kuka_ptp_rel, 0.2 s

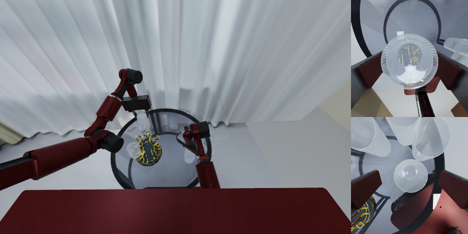R joints 120 -120 -94 -75 -37 99 49, 459 -99 141, 20 -16 -97, -65 -76 -1, 92. L joints -139 -106 109 -63 -12 115 -29, 637 220 275, -6 -10 -99, 0 -99 10, 71. Torso joints 399. Base. Head 0 48. Camera 94 -2 858, 67 0 -74, -1 -100 -1

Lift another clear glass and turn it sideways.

R: PTP_REL {A1 -0.57, A2 0.41, A3 -0.02, A4 0.36, A5 0.23, A6 -0.94, A7 0.00}
R: GRIP(92.0)
L: PTP_REL {A1 0.97, A2 -0.27, A3 0.31, A4 -0.45, A5 0.41, A6 -0.40, A7 -0.25}
L: GRIP(54.8)
